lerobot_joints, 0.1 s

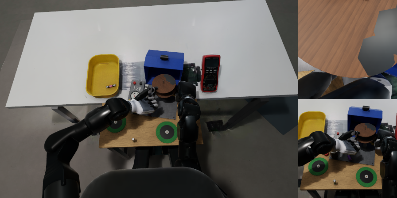R joints -42 11 -15 2 -101 11 55, 532 -114 57, 25 29 -92, 95 -24 19, 0, tips -6 97 165, -5 126 173, -16 96 119, -34 97 119, -51 98 109. L joints -62 31 -54 -1 -154 0 57, 514 -24 147, 62 -77 15, -1 -20 -98, 3, tips -13 102 167, -14 135 174, 1 103 121, 22 107 121, 38 109 117. Camera 154 -11 853, 40 3 -91, -2 -100 -5
{"right_j1.pos": -41.6, "right_j2.pos": 11.3, "right_j3.pos": -14.9, "right_j4.pos": 1.6, "right_j5.pos": -101.5, "right_j6.pos": 10.6, "right_j7.pos": 54.7, "right_grip.pos": 0, "right_thumb_x.pos": -5.5, "right_thumb_y.pos": 97.1, "right_thumb_z.pos": 165.0, "right_index_x.pos": -5.5, "right_index_y.pos": 126.5, "right_index_z.pos": 173.2, "right_middle_x.pos": -16.3, "right_middle_y.pos": 96.4, "right_middle_z.pos": 119.1, "right_ring_x.pos": -33.9, "right_ring_y.pos": 97.2, "right_ring_z.pos": 118.6, "right_little_x.pos": -50.8, "right_little_y.pos": 97.6, "right_little_z.pos": 108.6, "left_j1.pos": -62.1, "left_j2.pos": 30.8, "left_j3.pos": -54.2, "left_j4.pos": -0.5, "left_j5.pos": -154.4, "left_j6.pos": -0.5, "left_j7.pos": 56.5, "left_grip.pos": 3, "left_thumb_x.pos": -12.9, "left_thumb_y.pos": 102.4, "left_thumb_z.pos": 166.9, "left_index_x.pos": -13.9, "left_index_y.pos": 135.1, "left_index_z.pos": 173.7, "left_middle_x.pos": 1.1, "left_middle_y.pos": 103.1, "left_middle_z.pos": 121.5, "left_ring_x.pos": 21.8, "left_ring_y.pos": 106.9, "left_ring_z.pos": 120.9, "left_little_x.pos": 37.6, "left_little_y.pos": 109.4, "left_little_z.pos": 117.4}

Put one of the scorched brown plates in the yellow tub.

{"right_j1.pos": -41.6, "right_j2.pos": 11.3, "right_j3.pos": -15.1, "right_j4.pos": 2.1, "right_j5.pos": -101.5, "right_j6.pos": 10.7, "right_j7.pos": 55.3, "right_grip.pos": 0, "right_thumb_x.pos": -5.5, "right_thumb_y.pos": 97.1, "right_thumb_z.pos": 165.1, "right_index_x.pos": -5.5, "right_index_y.pos": 126.3, "right_index_z.pos": 173.1, "right_middle_x.pos": -16.3, "right_middle_y.pos": 96.4, "right_middle_z.pos": 119.1, "right_ring_x.pos": -33.9, "right_ring_y.pos": 97.2, "right_ring_z.pos": 118.6, "right_little_x.pos": -50.8, "right_little_y.pos": 97.6, "right_little_z.pos": 108.6, "left_j1.pos": -64.4, "left_j2.pos": 32.3, "left_j3.pos": -52.6, "left_j4.pos": -2.7, "left_j5.pos": -156.2, "left_j6.pos": -1.9, "left_j7.pos": 59.0, "left_grip.pos": 0, "left_thumb_x.pos": -13.0, "left_thumb_y.pos": 101.7, "left_thumb_z.pos": 167.2, "left_index_x.pos": -14.0, "left_index_y.pos": 135.6, "left_index_z.pos": 173.9, "left_middle_x.pos": 1.1, "left_middle_y.pos": 103.1, "left_middle_z.pos": 121.5, "left_ring_x.pos": 21.8, "left_ring_y.pos": 106.9, "left_ring_z.pos": 120.9, "left_little_x.pos": 37.6, "left_little_y.pos": 109.4, "left_little_z.pos": 117.4}
